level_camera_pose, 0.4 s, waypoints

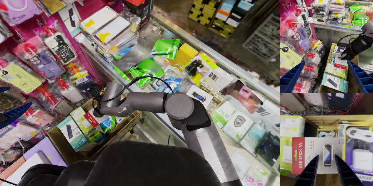R -213 766 218, -39 91 14, 67 17 72, 38. L -401 423 161, 42 59 69, 86 -1 -51, 102. Camera 587, 0 92 39, 100 0 0
R447692304461591514567517572038 L400606290542559569586499449102

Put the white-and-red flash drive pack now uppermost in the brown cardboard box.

R460661302469594513567512573038
